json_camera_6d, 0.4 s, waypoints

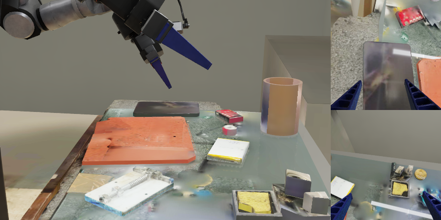R 45 -75 564, 82 53 23, 8 28 -96, 103. L 9 -68 1084, 54 84 0, -3 1 -100, 66. Camera 321, 0 -96 -29
{"right": {"position": [0.045, -0.075, 0.564], "rotation": [0.570, -0.799, -0.189, 0.081, 0.284, -0.955], "gripper": 0.103}, "left": {"position": [0.009, -0.068, 1.084], "rotation": [0.843, -0.537, -0.032, -0.029, 0.014, -0.999], "gripper": 0.066}}

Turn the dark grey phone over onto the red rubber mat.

{"right": {"position": [0.045, -0.075, 0.564], "rotation": [0.570, -0.799, -0.189, 0.081, 0.284, -0.955], "gripper": 0.103}, "left": {"position": [0.004, -0.020, 1.102], "rotation": [0.863, -0.504, 0.018, 0.009, -0.020, -1.000], "gripper": 0.065}}
